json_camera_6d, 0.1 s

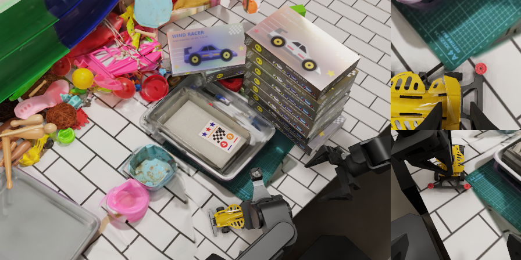R 302 130 1136, -80 44 41, -22 -84 49, 92. L 156 205 1162, -9 11 99, 98 -19 11, 26. Camera 1151, 0 -51 -86
{"right": {"position": [0.302, 0.130, 1.136], "rotation": [-0.561, -0.308, -0.769, -0.215, -0.842, 0.495], "gripper": 0.092}, "left": {"position": [0.156, 0.205, 1.162], "rotation": [-0.204, -0.975, 0.091, 0.975, -0.194, 0.107], "gripper": 0.026}}

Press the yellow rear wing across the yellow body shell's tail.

{"right": {"position": [0.302, 0.130, 1.136], "rotation": [-0.560, -0.308, -0.769, -0.215, -0.842, 0.494], "gripper": 0.093}, "left": {"position": [0.153, 0.193, 1.139], "rotation": [-0.197, -0.977, 0.077, 0.976, -0.188, 0.109], "gripper": 0.027}}
